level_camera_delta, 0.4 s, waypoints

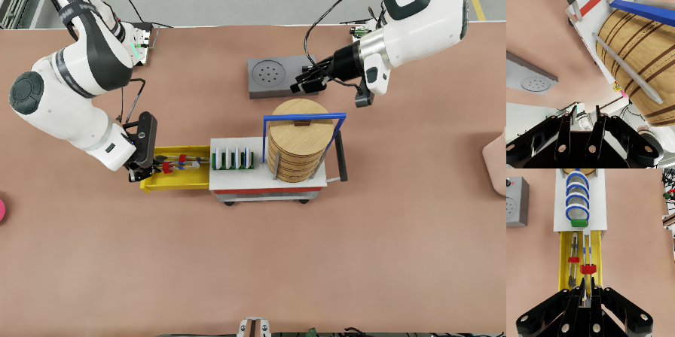R -280 702 269, 25 97 0, 4 -1 -100, 16. L 103 603 461, -77 64 9, -40 -36 -84, 45. Camera 933, -2 94 35, 100 2 0

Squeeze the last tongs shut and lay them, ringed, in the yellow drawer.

R499508497501501504484 L570505472465528493501
